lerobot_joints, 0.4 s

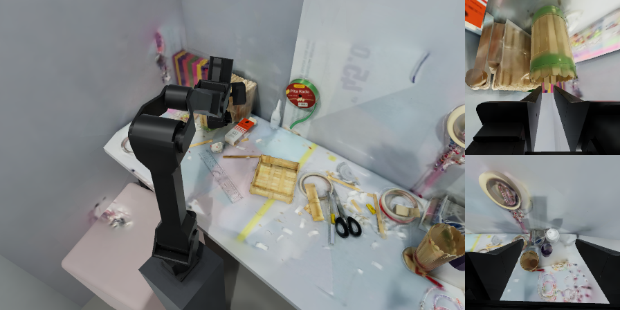R joints 0 71 74 -43 1 0, 359 -250 286, 77 -1 -64, 0 -100 2, 86. L joints 24 97 55 7 -21 167, 396 497 131, 55 64 -53, -75 66 2, 19. Camera -124 3 699, 50 39 -77, 62 -79 0
{"right_j1.pos": 0.0, "right_j2.pos": 70.6, "right_j3.pos": 73.9, "right_j4.pos": -43.0, "right_j5.pos": 0.9, "right_j6.pos": -0.2, "right_grip.pos": 100, "left_j1.pos": 24.1, "left_j2.pos": 96.8, "left_j3.pos": 55.0, "left_j4.pos": 6.9, "left_j5.pos": -21.2, "left_j6.pos": 167.2, "left_grip.pos": 22}

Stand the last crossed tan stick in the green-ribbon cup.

{"right_j1.pos": 0.0, "right_j2.pos": 70.6, "right_j3.pos": 73.9, "right_j4.pos": -43.0, "right_j5.pos": 0.9, "right_j6.pos": -0.2, "right_grip.pos": 100, "left_j1.pos": 24.9, "left_j2.pos": 91.6, "left_j3.pos": 56.5, "left_j4.pos": -2.5, "left_j5.pos": -18.6, "left_j6.pos": 163.5, "left_grip.pos": 25}
